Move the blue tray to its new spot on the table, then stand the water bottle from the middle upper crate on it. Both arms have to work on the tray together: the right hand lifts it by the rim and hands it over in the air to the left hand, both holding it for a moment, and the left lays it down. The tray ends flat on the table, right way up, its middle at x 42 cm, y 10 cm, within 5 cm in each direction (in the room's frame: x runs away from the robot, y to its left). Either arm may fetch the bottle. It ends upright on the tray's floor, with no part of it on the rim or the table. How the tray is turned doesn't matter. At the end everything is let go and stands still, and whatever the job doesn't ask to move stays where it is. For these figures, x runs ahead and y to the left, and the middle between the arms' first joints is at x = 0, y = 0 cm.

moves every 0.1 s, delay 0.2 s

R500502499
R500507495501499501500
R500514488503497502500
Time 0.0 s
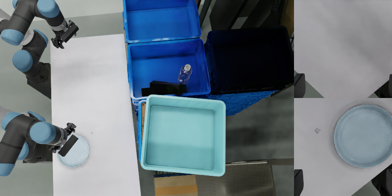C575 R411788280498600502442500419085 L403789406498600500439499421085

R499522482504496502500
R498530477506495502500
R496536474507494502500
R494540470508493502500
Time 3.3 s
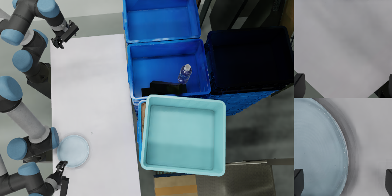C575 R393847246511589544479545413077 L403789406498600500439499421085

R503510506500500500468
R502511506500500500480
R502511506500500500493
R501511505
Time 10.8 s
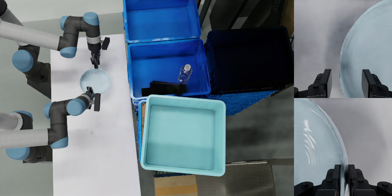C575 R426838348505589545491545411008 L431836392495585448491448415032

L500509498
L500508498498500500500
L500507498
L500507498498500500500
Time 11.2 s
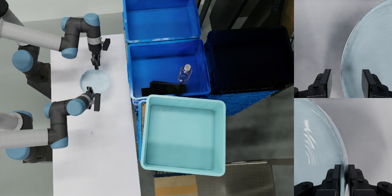C575 R426838348505589545491545411008 L431839391496584446491446417032

L500505498
L500504498
L500504498
L499505498
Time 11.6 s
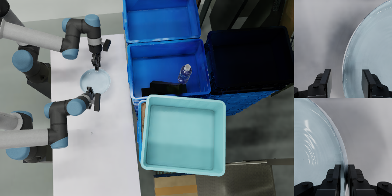C575 R426838348505589545491545411008 L431841390496583444491444417032

L499505497
L499504497
L500504497
L500503498
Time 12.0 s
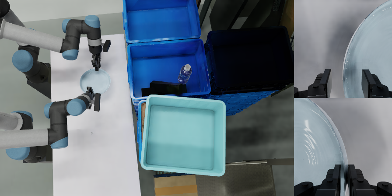C575 R426838348505589545491545411008 L431842390496583444490444417032

L500503498
L500503498
L500504498
L499504498
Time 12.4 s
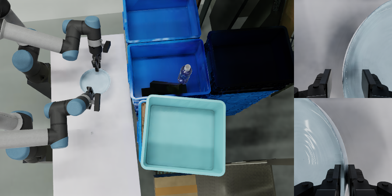C575 R426838348505589545491545411008 L431843389496583444490444417032

L499503498
L499503498
L500503498
L500503498
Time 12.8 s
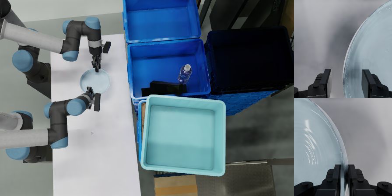C575 R426838348505589545491545411008 L431844389496583444491444417032

L500503498500500501468
L499502498500500501468
L499502498500500501469
L500501499500500500484
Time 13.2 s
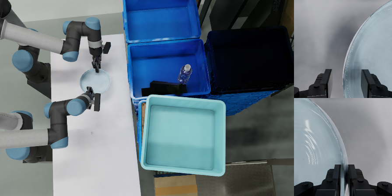C575 R426838348505589545491545411008 L431844388495583444491444417017

L500500499500500500492
L500500499500500500492
L500500499500500500492
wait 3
R500500500500500500540
R500499500500500500540
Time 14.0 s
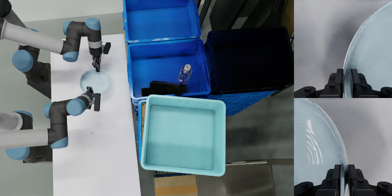C575 R426838348505589545491545411008 L431845388495583445491444417008

R500499500500500500540
R500499500500500500531
R500496498500500500520
R500492496500500500508
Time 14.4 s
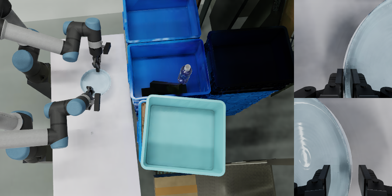C575 R426837348505589545491545411036 L431845388495583445491444417008

R499489494 L499503500501500500493
R499489493 L499505501503500500493
R499489493 L499506501504500500493
R500489493 L499506501504500500493
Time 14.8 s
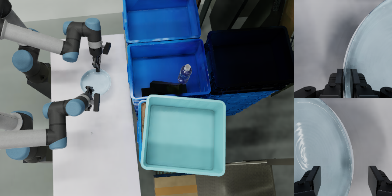C575 R425834346505589545491545411050 L431846388495584446491445417008

R500489493500500500535 L499506501504500500493
R500489493499500500535 L499506502504500500493
R500489493499500500534 L499505502504500500493
R500489493500500501523 L499505501504500500493
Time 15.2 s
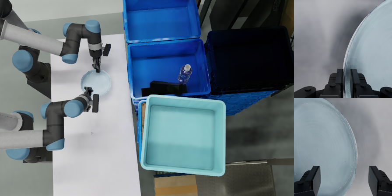C575 R425830344505589545491545411062 L430848388495586450491450414008

R500490493500500501512 L499507501504500500493
R500489493 L499509501504500499493
R500489493 L499511501
R500489492 L499512501
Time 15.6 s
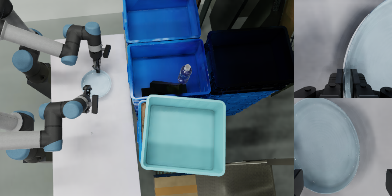C575 R425826342504589545491545411085 L430850389495589454491454412008

R500490493 L500510501
R500489493 L500509501
R500489493 L500506500500500501518
R500489493 L500505501500500501518
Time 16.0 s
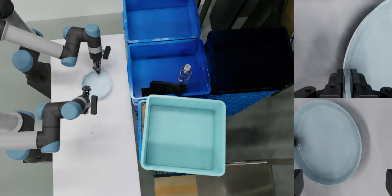C575 R425822340504589545491545411085 L430854389496589455491455411008

R500489493 L500502501500500500518
R500489493 L500501501500500500508
R500493495
R500494495 L501496503
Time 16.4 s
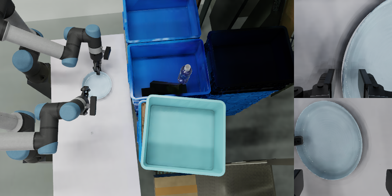C575 R425817338504589545491545411085 L430855389495589455491455411026

R499492495 L501491505
R499489493 L502487507500500500540
R499489493 L501486507500500500540
R500489493 L502486507500500499539
